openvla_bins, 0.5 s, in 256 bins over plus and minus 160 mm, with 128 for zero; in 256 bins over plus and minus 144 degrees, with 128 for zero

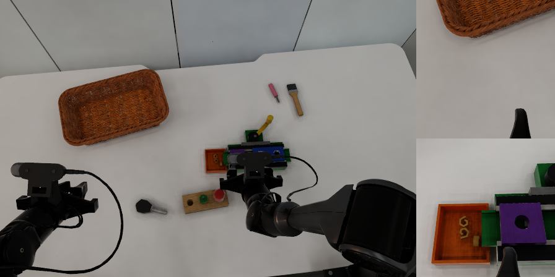R 97 74 794, -4 -38 92, 100 -5 2, 57. L -276 102 650, 4 -27 96, 100 4 -3, 28. Camera 846, 0 -38 -92

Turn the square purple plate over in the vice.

123 122 140 128 128 128 143 128 128 128 128 128 128 75
